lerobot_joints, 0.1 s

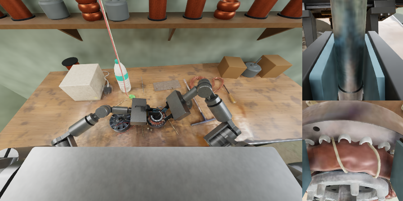R joints 137 -99 52 85 53 -102 -42, 362 -85 76, -11 54 -84, -98 -22 -1, 51. L joints -105 -85 145 -101 -68 39 51, 354 -30 125, 4 -98 -17, -100 -4 0, 13. Torso joints 229. Base. Head 0 54. Camera 77 1 633, 58 1 -82, 0 -100 -1
{"right_j1.pos": 136.9, "right_j2.pos": -99.1, "right_j3.pos": 52.1, "right_j4.pos": 85.2, "right_j5.pos": 52.9, "right_j6.pos": -102.4, "right_j7.pos": -42.1, "right_grip.pos": 62, "left_j1.pos": -104.6, "left_j2.pos": -84.6, "left_j3.pos": 144.7, "left_j4.pos": -101.3, "left_j5.pos": -67.6, "left_j6.pos": 38.9, "left_j7.pos": 50.6, "left_grip.pos": 15, "t1.pos": 229.4, "forward.pos": 0.0, "left.pos": 0.0, "turn_left.pos": 0.0, "pan.pos": 0.0, "tilt.pos": 54.3}

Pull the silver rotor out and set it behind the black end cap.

{"right_j1.pos": 136.9, "right_j2.pos": -99.1, "right_j3.pos": 52.1, "right_j4.pos": 85.2, "right_j5.pos": 52.9, "right_j6.pos": -102.4, "right_j7.pos": -42.1, "right_grip.pos": 62, "left_j1.pos": -104.6, "left_j2.pos": -84.6, "left_j3.pos": 144.9, "left_j4.pos": -101.7, "left_j5.pos": -66.7, "left_j6.pos": 39.1, "left_j7.pos": 49.9, "left_grip.pos": 0, "t1.pos": 229.4, "forward.pos": 0.0, "left.pos": 0.1, "turn_left.pos": 0.0, "pan.pos": 0.0, "tilt.pos": 54.3}
